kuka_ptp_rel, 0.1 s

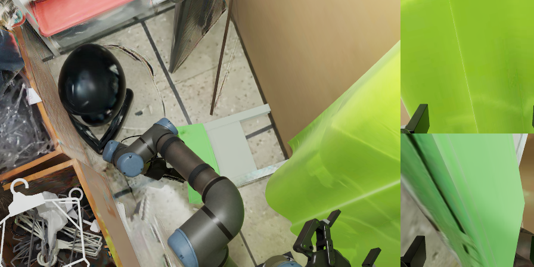R joints 109 -48 82 -65 -117 73, 427 -36 57, -57 -68 -46, -30 -36 89, 88. L joints -138 -84 -34 -82 77 13, 128 -240 942, 43 -84 -33, -90 -41 -15, 88. Camera 207 18 1808, 20 -9 -98, -39 -92 0

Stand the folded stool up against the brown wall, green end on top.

R: PTP_REL {A1 -0.02, A2 -0.05, A3 0.07, A4 -0.11, A5 -0.02, A6 -0.05}
R: GRIP(87.5)
